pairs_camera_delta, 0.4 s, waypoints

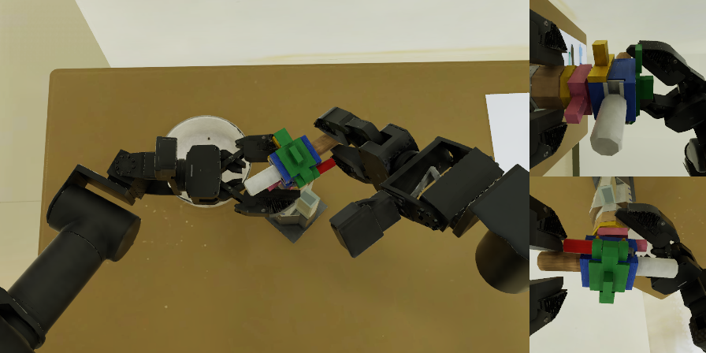R 93 -54 932, -49 -28 82, -44 -74 -51, 29. L 45 -2 995, 100 0 2, 0 97 -26, 47. Camera 1156, 0 -27 -96

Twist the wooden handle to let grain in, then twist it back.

R: position x=-8 y=-9 z=+3 rotation rx=+3.2 ry=+1.5 rz=-5.2 grip=-2 | L: position x=+0 y=+0 z=+0 grip=-44
